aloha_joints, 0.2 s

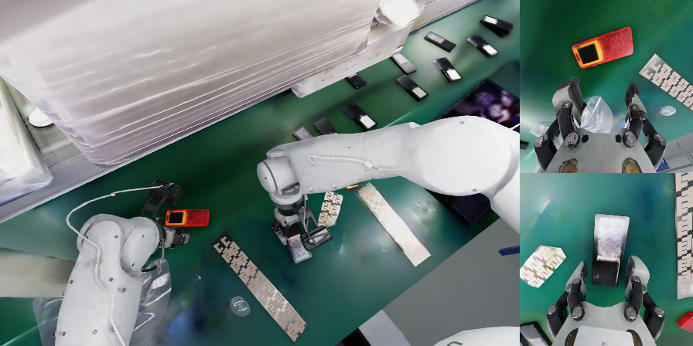R joints 7 -94 -57 -55 -104 -34 -60, 359 -50 29, -44 3 -90, 6 100 0, 71. L joints 31 -53 -32 -73 31 -19 -69, 516 232 83, 19 -20 -96, -72 -70 0, 73. Camera 280 119 768, 36 -23 -91, -52 -86 1
[0.548, -0.919, -0.565, -1.273, 0.546, -0.329, -1.199, 0.61, 0.125, -1.646, -1.000, -0.962, -1.810, -0.587, -1.040, 0.59]

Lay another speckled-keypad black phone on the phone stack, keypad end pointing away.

[0.548, -0.919, -0.565, -1.273, 0.546, -0.329, -1.199, 0.61, 0.172, -1.615, -0.980, -1.015, -1.773, -0.627, -1.019, 0.60]
